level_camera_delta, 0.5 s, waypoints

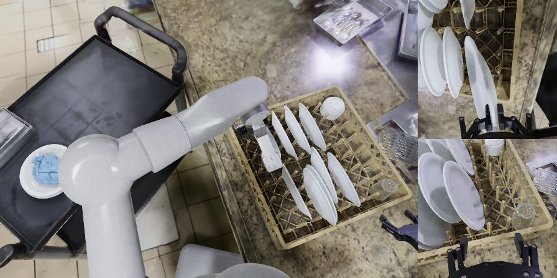R 544 810 121, -16 58 80, 98 1 19, 71. L 140 749 370, 21 96 19, -90 27 -35, 9. Camera 1026, 0 91 42, 100 0 0

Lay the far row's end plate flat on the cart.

L344505606508452471491
